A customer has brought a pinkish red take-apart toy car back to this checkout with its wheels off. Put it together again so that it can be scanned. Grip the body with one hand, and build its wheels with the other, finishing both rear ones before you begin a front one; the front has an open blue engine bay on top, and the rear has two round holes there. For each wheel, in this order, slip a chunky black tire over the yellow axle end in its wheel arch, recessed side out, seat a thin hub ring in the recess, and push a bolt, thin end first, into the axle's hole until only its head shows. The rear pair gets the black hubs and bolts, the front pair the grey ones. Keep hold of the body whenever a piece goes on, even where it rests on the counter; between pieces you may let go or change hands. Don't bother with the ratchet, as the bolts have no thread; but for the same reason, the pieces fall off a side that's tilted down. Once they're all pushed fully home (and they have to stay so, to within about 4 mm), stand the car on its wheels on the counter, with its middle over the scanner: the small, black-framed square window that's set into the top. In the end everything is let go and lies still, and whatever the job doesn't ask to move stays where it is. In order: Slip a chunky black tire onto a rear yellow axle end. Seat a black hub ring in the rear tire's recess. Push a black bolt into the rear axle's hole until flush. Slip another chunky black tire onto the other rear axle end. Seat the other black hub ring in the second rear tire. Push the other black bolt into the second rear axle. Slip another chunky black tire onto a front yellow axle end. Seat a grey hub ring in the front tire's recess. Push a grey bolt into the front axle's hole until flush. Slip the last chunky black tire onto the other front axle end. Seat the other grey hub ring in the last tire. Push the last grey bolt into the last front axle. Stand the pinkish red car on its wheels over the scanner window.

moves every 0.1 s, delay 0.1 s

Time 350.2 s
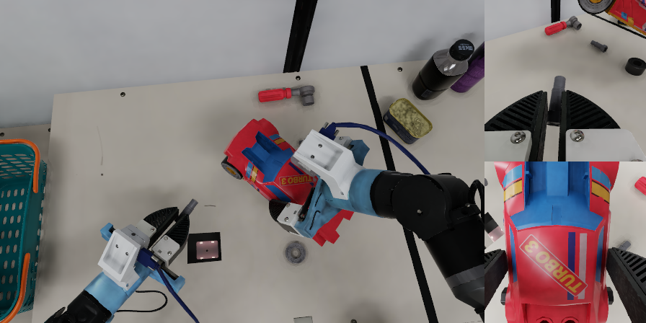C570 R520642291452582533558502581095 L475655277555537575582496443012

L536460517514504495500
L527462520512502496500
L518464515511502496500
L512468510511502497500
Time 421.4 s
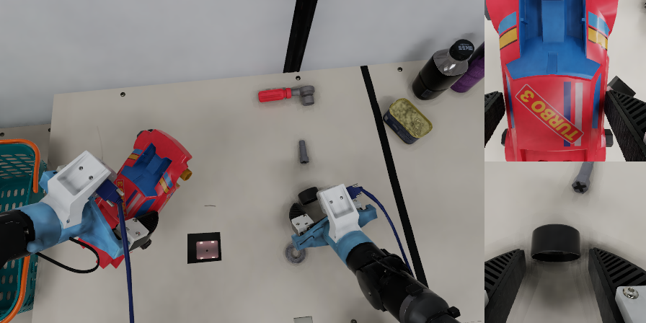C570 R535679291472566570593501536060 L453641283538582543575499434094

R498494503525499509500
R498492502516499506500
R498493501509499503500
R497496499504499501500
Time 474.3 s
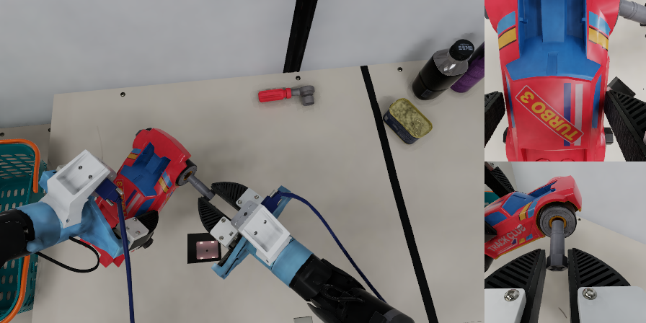C570 R484639284427526563565499576020 L453641283538582543576499435094

R498501502
R498502501
R499502501
R500502500
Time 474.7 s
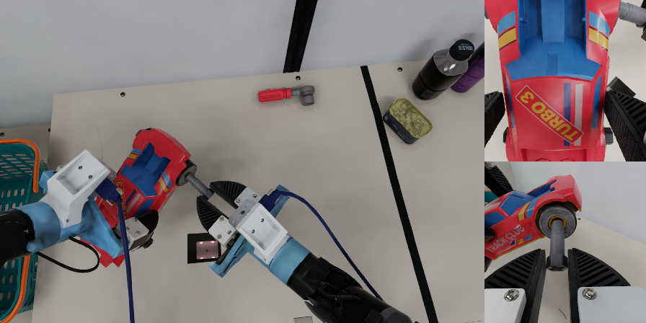C570 R484640284427527563565499576020 L453641283538582543576499435094

R500501500
R499502501
R499501501498500500490
R498499502497500498490
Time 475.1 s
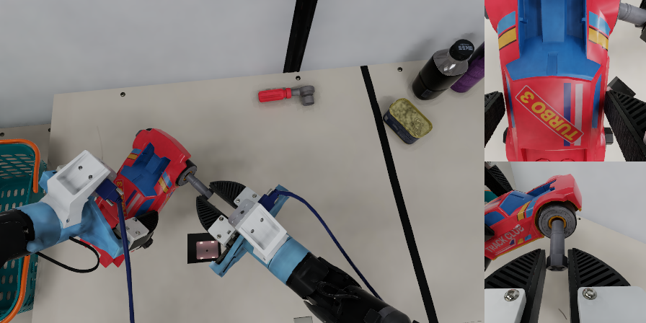C570 R484640284427527563565499576020 L453641283538582543576499435094

R498498503494501495490
R499497503493500492490
R501499501495500493490
R502500500497500496490
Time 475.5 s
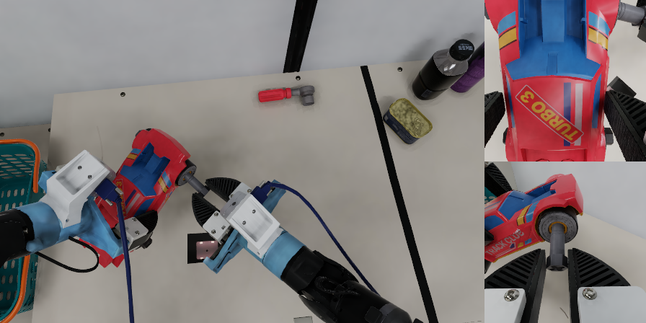C570 R482639285428535560565500576020 L452641283537582543576499435094

R503501500
R503501500
R503501500
R503501500
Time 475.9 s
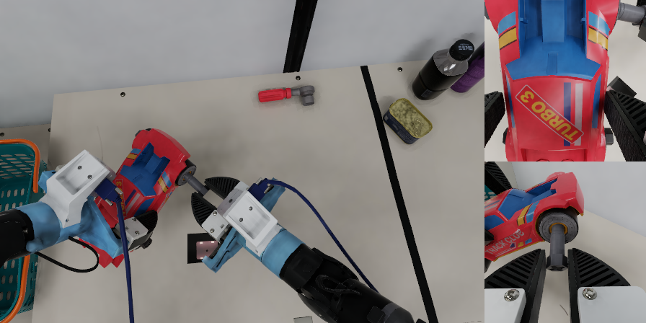C570 R482639285429536560564500577020 L452641283537582543576499435094

R503501500
R502501500
hold
hold
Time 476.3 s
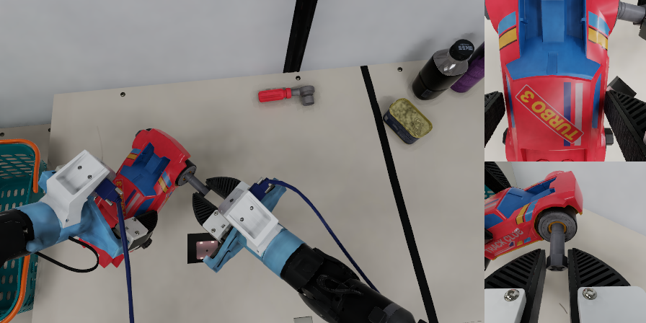C570 R482639285429536560565500576020 L453641283537582543576499435094

hold
R500500500497500497490
R500500501495500495490
R499498502493500492490
R499497502492500491490
R499496502492500491490
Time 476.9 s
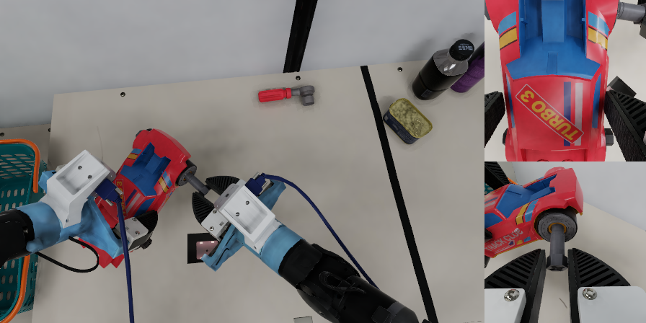C570 R482638286432545557564500577020 L453641283538582543576499435094

R499496502491500491490
R498496502492501491490
R496496502494501492490
R493497504496500494490
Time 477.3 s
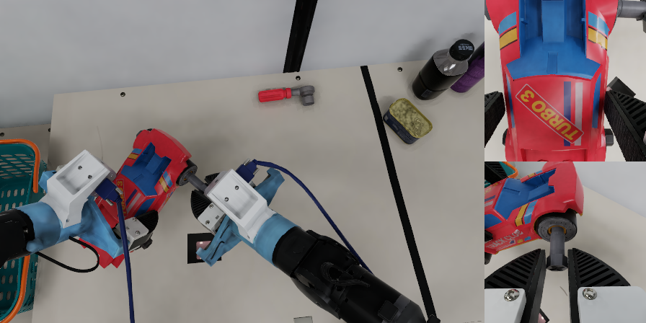C570 R482637286437557553565501576020 L453641283538582543576499435094

R491498506497500496490
R489498507
R489499508
R492499506
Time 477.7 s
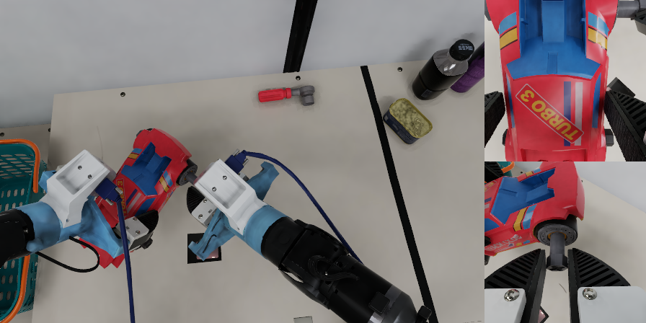C570 R480636288439561552565500576020 L453641283538582543576499435094

R494499503
R496499502501500500514
R496499502501500500511
R496499502500500501508
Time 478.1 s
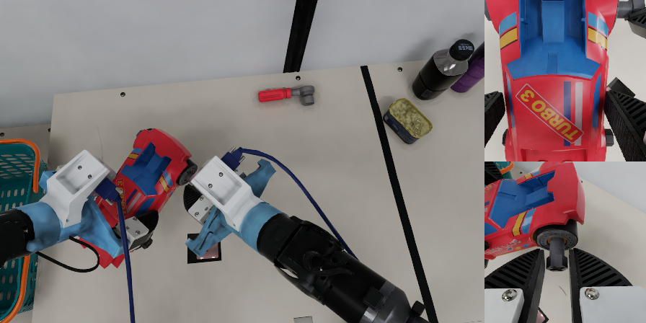C570 R480636288440561552565500576030 L453641283538582543576499435094

R496499501
R496498500
R497498500
R502500496
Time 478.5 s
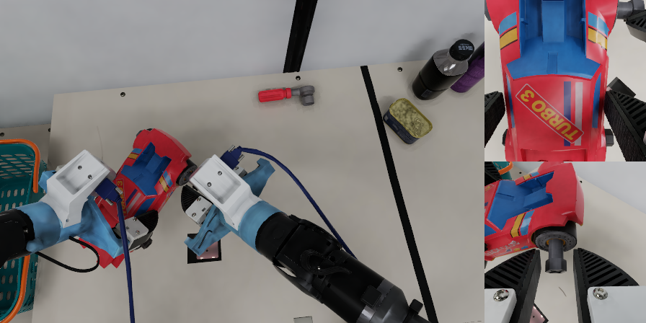C570 R480636289440561552565500576030 L453641283538582543576499435094

R508503492
R514505487
R517506484501500501500
R515504486
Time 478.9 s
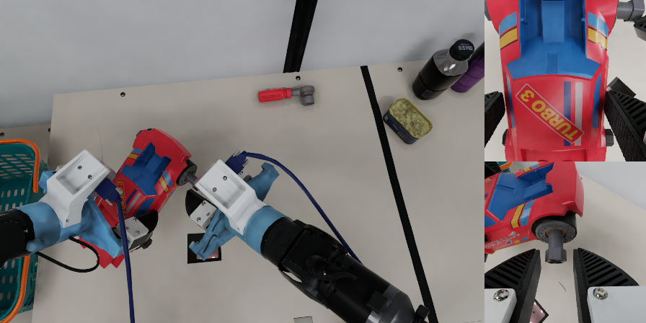C570 R483638286440561552565501576030 L453641283538582543576499435094

R512502488
R507500493
R504499495
R498499500502500501476
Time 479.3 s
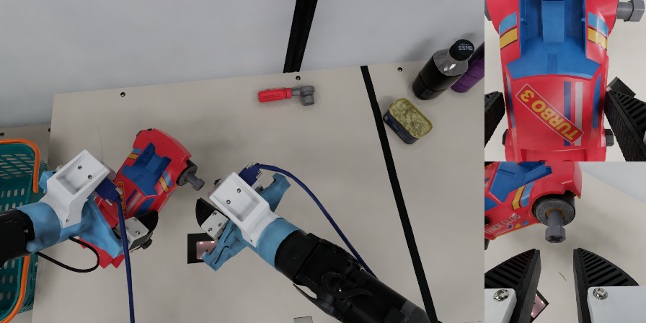C570 R486639283440561552566501575030 L453641283538582543576499435094

R495499504502500500476
R492499507501500500488
R490499508
R489498509
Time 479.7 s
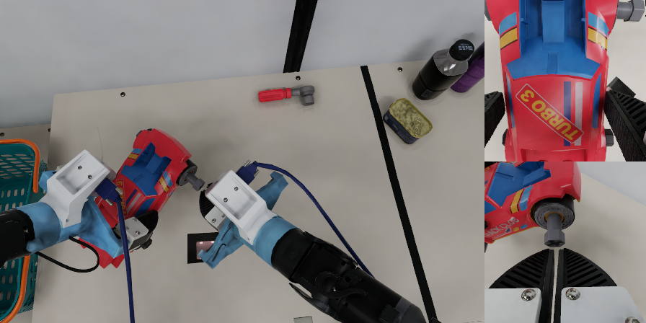C570 R484639285440560553566500575004 L453641283538582543576499435094

R490499509
R491499507
R493499506
R494499505
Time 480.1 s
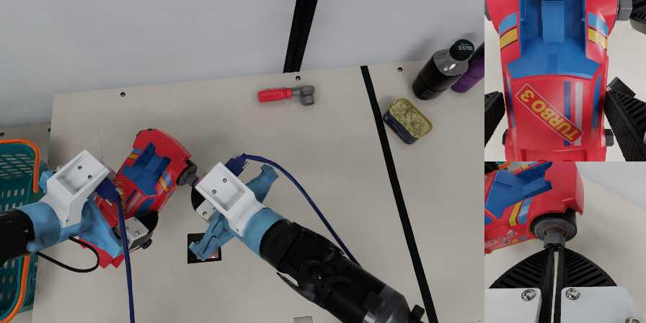C570 R481639288440560553566499575004 L453641283538582543576499435094

R495499505
R496499504
R496499504
R498498503
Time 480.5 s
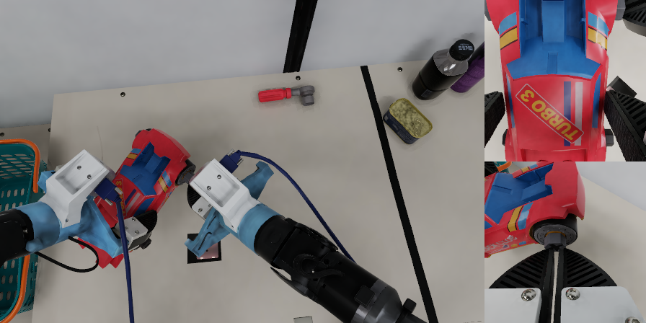C570 R479639288440561552565499576004 L452641283537582543577499436094

R498498503 L502499500
R502498499 L502499499
R506498496499500499500 L502499499
R510498492498500498500 L502499499
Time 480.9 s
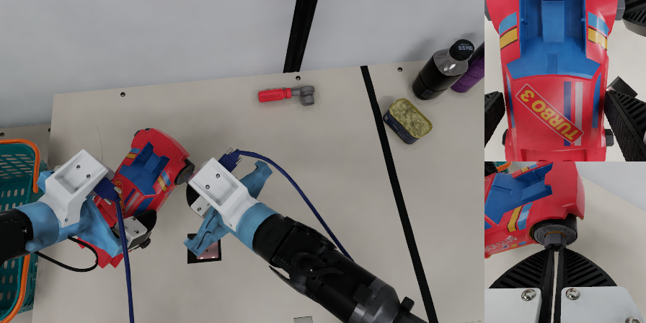C570 R479639288440561552565499576004 L452641283537582543577499436094

R514499488497500497500
R514499488497500497500
R514500488497500497500 L498499501
R511503491498500497500 L498499502
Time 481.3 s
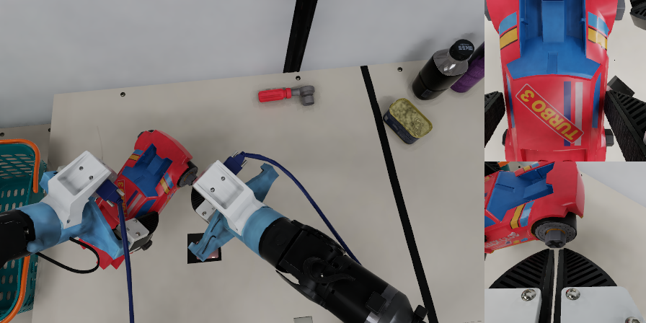C570 R482638286442563551565500576004 L453642283538582542575499434094

R508503493 L498499502
R505504495 L499499501
R505503496
R505503497
